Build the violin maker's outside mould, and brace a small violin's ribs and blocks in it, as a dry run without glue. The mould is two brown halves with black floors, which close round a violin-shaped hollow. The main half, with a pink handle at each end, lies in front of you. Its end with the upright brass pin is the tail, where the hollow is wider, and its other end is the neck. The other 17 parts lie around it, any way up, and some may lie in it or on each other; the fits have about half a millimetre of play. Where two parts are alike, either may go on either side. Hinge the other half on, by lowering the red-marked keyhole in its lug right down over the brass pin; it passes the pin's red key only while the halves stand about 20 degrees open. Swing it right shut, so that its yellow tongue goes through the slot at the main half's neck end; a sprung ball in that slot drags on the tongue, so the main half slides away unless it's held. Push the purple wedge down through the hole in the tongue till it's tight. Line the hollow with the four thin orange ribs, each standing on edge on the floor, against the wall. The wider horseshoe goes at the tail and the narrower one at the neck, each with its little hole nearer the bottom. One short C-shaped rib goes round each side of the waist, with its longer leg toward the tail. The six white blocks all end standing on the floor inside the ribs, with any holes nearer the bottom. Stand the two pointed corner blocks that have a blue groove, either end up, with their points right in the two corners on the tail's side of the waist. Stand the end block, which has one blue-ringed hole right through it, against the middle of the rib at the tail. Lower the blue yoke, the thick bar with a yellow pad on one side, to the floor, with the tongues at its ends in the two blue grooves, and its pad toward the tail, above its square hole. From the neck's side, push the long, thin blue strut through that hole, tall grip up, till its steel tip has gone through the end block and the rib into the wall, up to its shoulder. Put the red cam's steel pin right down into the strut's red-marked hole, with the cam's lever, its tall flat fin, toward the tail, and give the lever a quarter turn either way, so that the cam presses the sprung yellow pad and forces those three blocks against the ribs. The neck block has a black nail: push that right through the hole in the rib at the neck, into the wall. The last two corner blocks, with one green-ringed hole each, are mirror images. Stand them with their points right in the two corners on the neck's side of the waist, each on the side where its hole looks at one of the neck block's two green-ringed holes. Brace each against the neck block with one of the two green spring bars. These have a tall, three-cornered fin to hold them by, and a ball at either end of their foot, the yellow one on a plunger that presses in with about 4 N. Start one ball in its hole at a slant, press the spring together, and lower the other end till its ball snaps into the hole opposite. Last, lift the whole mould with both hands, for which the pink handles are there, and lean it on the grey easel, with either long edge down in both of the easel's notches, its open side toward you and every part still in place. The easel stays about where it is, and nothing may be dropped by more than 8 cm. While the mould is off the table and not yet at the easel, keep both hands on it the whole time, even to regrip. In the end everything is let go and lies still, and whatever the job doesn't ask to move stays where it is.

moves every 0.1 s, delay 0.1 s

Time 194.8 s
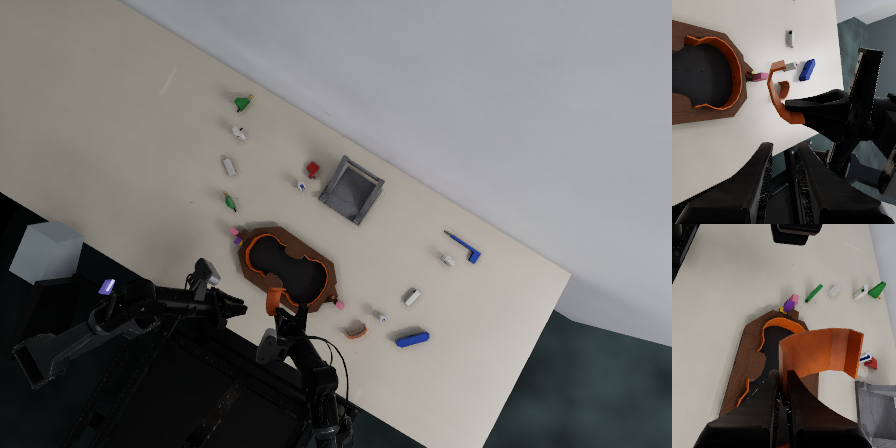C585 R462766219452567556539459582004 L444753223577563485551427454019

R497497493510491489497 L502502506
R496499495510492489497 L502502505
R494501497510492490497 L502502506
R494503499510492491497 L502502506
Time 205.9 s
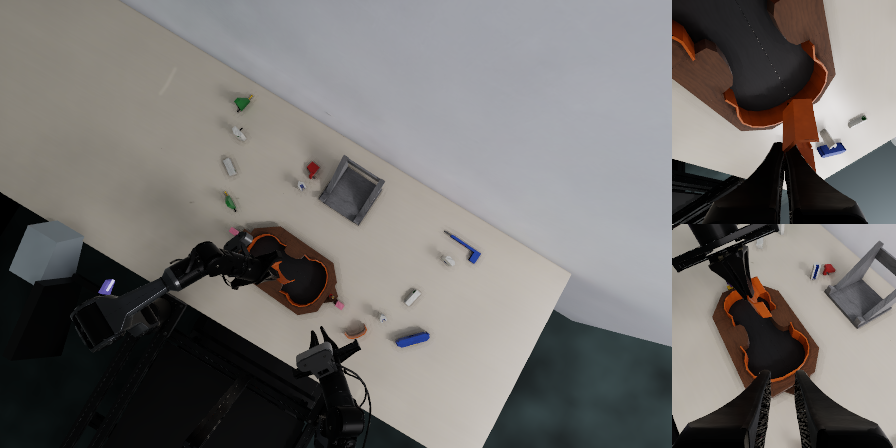C585 R489760208473570567592497540017 L458788241551584481577464552002

R518509492491520513500 L505526512490483514499
R518510491491520513500 L504526513491483514499
R516511491492519512500 L504525511492484513499
R513511492493517511500 L503523509494486512499
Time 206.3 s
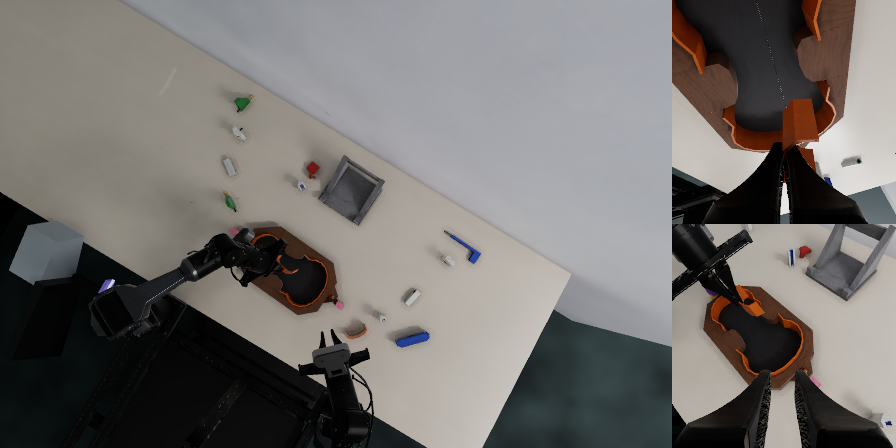C585 R495761206478571567598513518017 L459797245542589481569482570002

R511510493494514509500 L503519507495489510499
R508508495495509506500 L502512504496493506499
R506509495496507504500 L502510502497495505499
R505510495497505504500 L502508502498496504499
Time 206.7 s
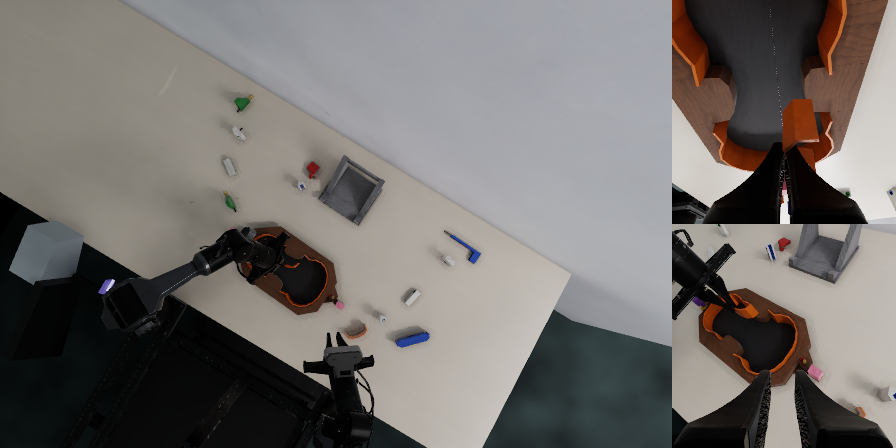C585 R498763205481572566597523503017 L459803248535592481561493579002

R505511495497505504500 L501509502498496504499
R506510496497505503500 L501509502498496504499
R504509497498505503500 L502508502499496504499
R504508498498505504500 L503508502499496503499
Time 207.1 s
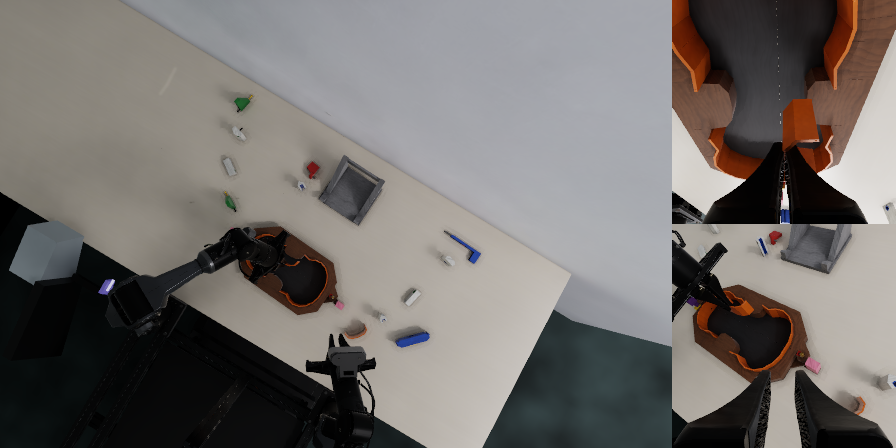C585 R499766203483574565597525497017 L459806249533593481557497582002

R504507498499505503500 L502506502499497503499
R503504499499503502500 L503504501
R501503500 L503501501
L502500500
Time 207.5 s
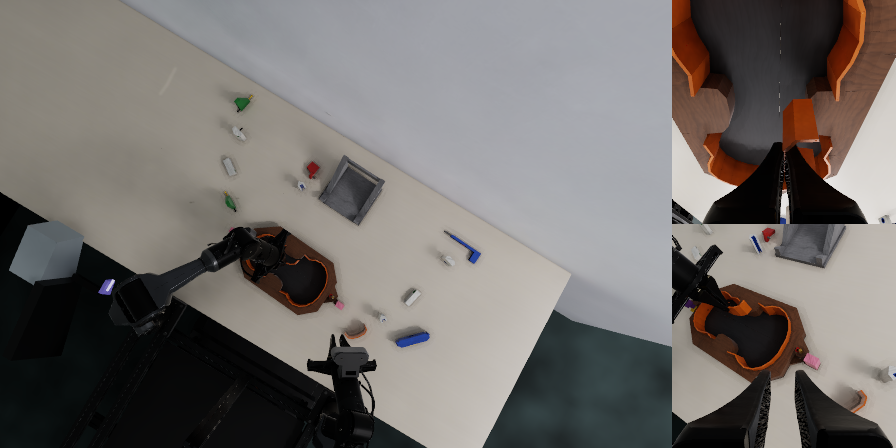C585 R500768203483574565596527493017 L459808249531593481554499584002

L502500500
L502500500
L502500500
L502499500
L502499500
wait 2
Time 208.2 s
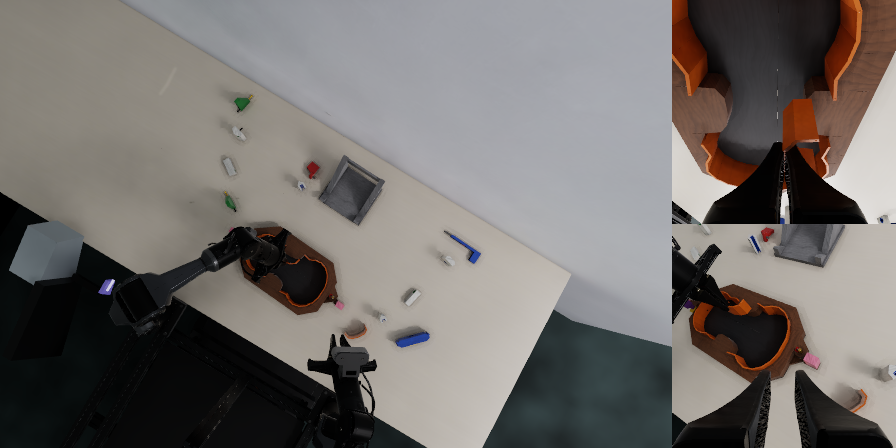C585 R500768203484574565596528492017 L459808249531593481554499584002

hold
hold
hold
hold
hold
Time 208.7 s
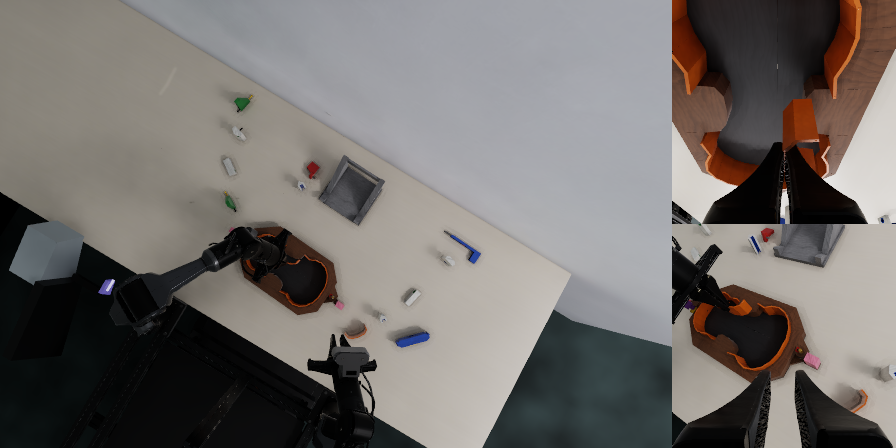C585 R500768203483574565596528492017 L460808249530593481554499584002

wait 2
L500503500
L500506500500501500499
L500509500
L500507501
L500508501
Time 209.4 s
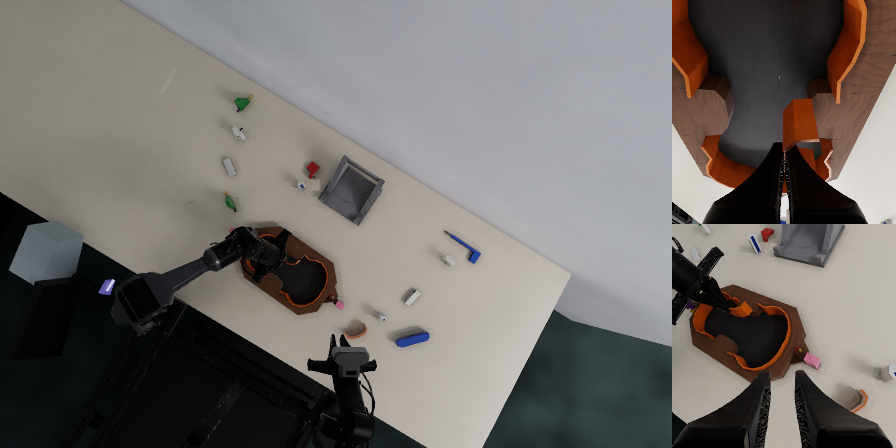C585 R500768203483574565596528492017 L459810249529594480555500584002

L500509500
L500511500
L500509500
L501509499
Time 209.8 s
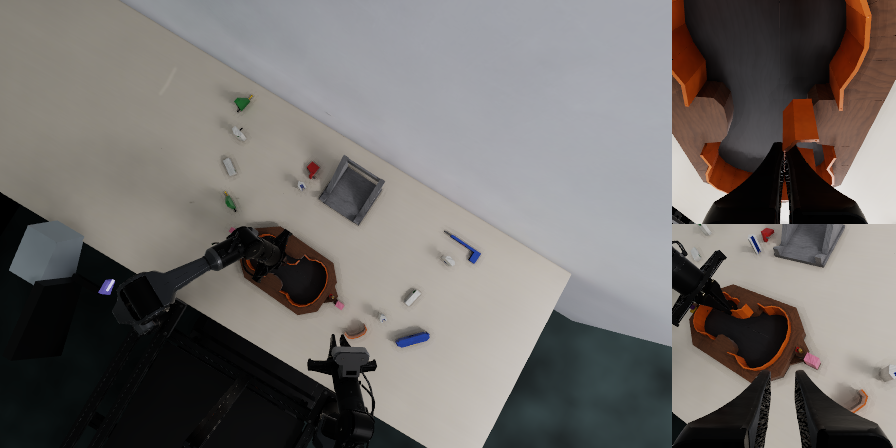C585 R500768203483574565596528492017 L459812249528594480556501583002

L502509498
L502511498
L501509498
L501509499
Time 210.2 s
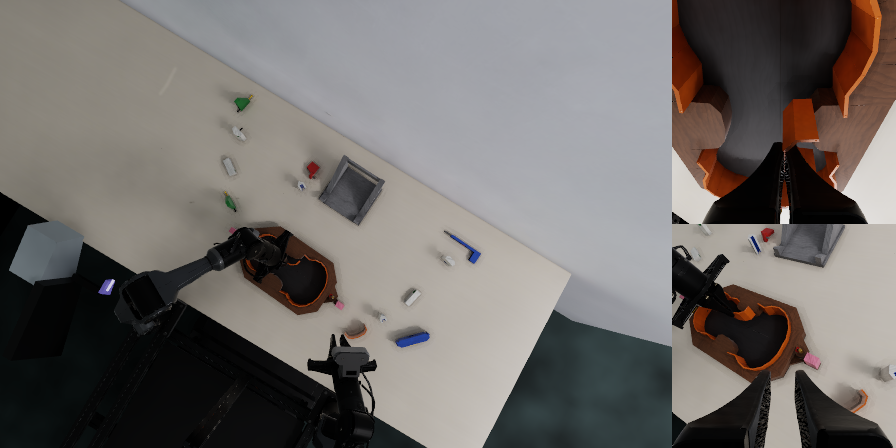C585 R500768203483574565596528492017 L459814249528594480556501583002

L501510500
L501509500
L501509502
L502508504
